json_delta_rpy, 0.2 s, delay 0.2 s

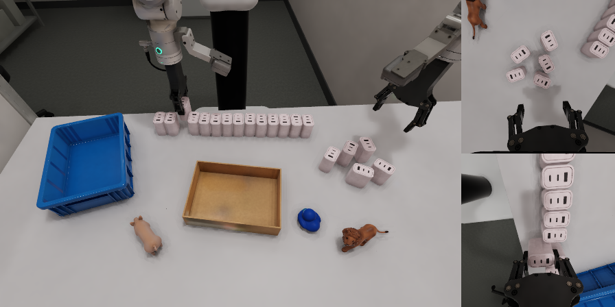R 340 -130 71, 0 1 -100, 100 -7 -1, 44. L 461 360 133, 9 -15 -99, -86 -51 0, 72. Camera 848 7 510, -61 -1 -79, 0 100 -2

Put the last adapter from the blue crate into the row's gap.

{"right": {"position": {"x": 10.0, "y": -0.5, "z": -10.4}, "rotation": {"roll": -0.1, "pitch": -0.1, "yaw": 0.1}, "grip": 0.44}}
